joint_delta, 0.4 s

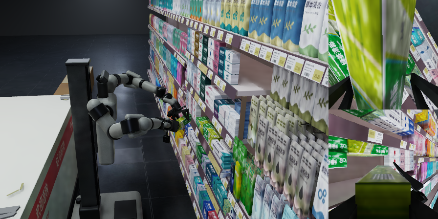R joints 51 133 80 -139 -65 -5 -7, 468 11 654, 55 72 -42, -79 61 3, 32. L joints -64 62 -62 -118 -13 8 -48, 534 96 650, 44 -33 -84, -66 51 -55, 72. Torso joints 381. Camera 168 -1781 1429, 12 93 -34, 99 -12 0

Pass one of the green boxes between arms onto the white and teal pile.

R457405436456479472493468 L473615497431542460513505
